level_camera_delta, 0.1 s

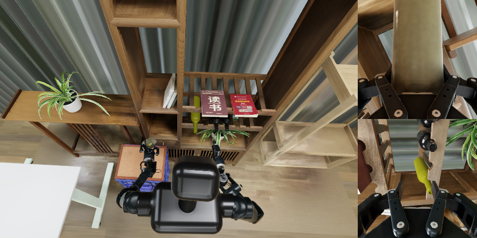R 250 1211 534, -11 10 99, 0 99 -10, 56. L -213 1313 596, -5 24 97, -92 -40 5, 75. Camera 897, 0 85 52, 100 0 0

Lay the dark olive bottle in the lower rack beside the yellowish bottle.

R496498481499496500499 L534488495505509511461
